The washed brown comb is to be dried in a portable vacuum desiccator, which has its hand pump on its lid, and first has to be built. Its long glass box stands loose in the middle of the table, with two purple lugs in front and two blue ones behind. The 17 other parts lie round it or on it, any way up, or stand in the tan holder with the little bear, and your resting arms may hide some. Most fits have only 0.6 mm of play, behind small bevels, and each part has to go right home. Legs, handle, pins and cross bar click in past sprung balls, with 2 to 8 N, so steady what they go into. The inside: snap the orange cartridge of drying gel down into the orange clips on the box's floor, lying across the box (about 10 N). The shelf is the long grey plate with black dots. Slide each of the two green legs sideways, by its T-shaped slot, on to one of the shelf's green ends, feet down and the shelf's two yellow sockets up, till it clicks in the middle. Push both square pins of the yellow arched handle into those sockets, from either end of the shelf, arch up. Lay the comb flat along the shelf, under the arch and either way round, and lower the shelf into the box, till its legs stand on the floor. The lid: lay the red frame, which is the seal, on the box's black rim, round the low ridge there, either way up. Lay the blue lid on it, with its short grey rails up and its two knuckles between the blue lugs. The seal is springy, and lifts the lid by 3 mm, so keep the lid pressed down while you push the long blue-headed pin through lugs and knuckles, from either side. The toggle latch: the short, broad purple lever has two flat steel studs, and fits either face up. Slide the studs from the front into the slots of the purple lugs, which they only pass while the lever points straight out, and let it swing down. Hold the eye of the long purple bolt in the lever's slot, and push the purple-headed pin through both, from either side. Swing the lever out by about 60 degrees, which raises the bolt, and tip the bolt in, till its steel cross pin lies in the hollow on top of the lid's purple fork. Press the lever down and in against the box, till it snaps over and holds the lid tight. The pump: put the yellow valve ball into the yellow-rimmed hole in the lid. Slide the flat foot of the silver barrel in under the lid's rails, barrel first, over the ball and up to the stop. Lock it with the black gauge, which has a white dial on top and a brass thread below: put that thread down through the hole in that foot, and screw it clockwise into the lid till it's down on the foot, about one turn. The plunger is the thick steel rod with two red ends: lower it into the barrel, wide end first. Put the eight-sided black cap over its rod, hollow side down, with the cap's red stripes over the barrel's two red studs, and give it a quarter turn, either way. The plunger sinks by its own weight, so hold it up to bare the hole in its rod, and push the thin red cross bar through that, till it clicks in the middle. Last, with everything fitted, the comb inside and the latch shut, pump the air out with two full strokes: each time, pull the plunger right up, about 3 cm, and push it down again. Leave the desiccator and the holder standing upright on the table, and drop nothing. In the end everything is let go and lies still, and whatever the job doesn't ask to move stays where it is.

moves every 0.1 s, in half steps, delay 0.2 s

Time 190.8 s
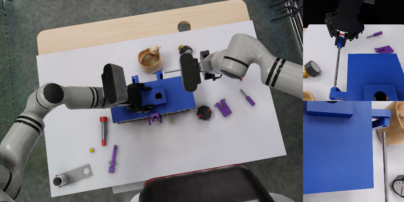C580 R539724319495596526482474595013e586626273 L498718291571570513519500402050e425637235

L498504498
hold
hold
hold
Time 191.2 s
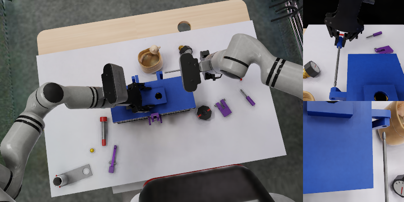C580 R539724319495596526482474595013e586626273 L498718291571569513518500402050e425637235

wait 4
L500502498
L500504500
L500504500
L500504500
hold
L500504500
